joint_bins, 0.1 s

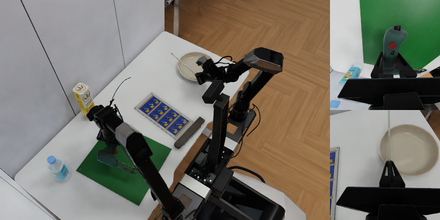R joints 18 75 -19 -16 -26 22, 269 -322 73, 77 -23 -59, -29 -96 0, 6. L joints -12 124 -117 76 1 57, 371 249 82, 8 1 -100, -94 -34 -7, 34. Camera -158 613 1237, 31 -46 -83, -83 -56 0

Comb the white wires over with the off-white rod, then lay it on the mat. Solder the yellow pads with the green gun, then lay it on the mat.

123 129 129 124 143 117 0 122 124 133 121 126 127 0
